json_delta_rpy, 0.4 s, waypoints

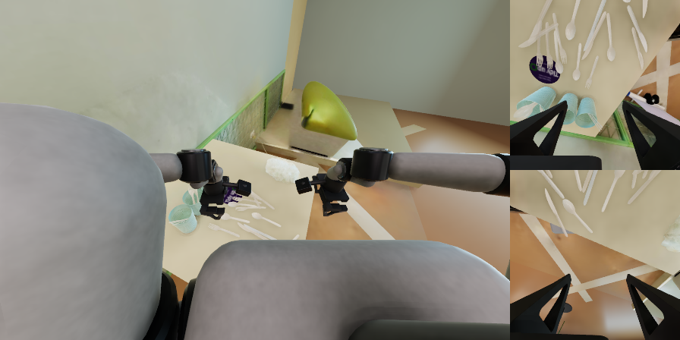R 343 -175 229, -2 1 -100, 100 1 -2, 90. L 331 178 227, -5 -1 -100, -100 -1 5, 89. Base. Camera 62 61 682, 69 -1 -72, 0 -100 1

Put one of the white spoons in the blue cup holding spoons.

{"left": {"position": {"x": 1.7, "y": -3.2, "z": -2.6}, "rotation": {"roll": -0.8, "pitch": 0.1, "yaw": -0.8}, "grip": 0.55}}
